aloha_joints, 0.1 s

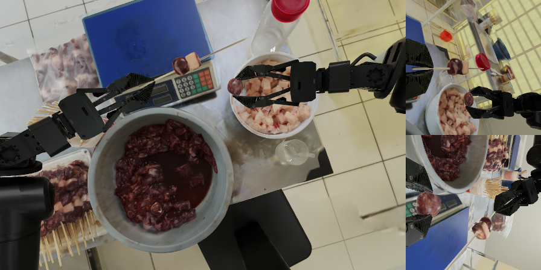R joints -56 -80 88 -115 -46 -14 15, 426 -132 224, 44 83 -35, 90 -38 23, 31. L joints -43 46 -43 -93 25 -4 -56, 506 37 287, 13 -93 -35, -91 3 -42, 3. Camera 327 -6 735, 7 -2 -100, -45 -89 -2
[-0.751, 0.802, -0.751, -1.622, 0.430, -0.072, -0.982, 0.03, -0.971, -1.395, 1.531, -2.015, -0.800, -0.251, 0.263, 0.33]

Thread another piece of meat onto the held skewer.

[-0.751, 0.802, -0.751, -1.622, 0.430, -0.072, -0.982, 0.00, -1.007, -1.422, 1.497, -1.834, -0.784, -0.373, 0.480, 0.29]
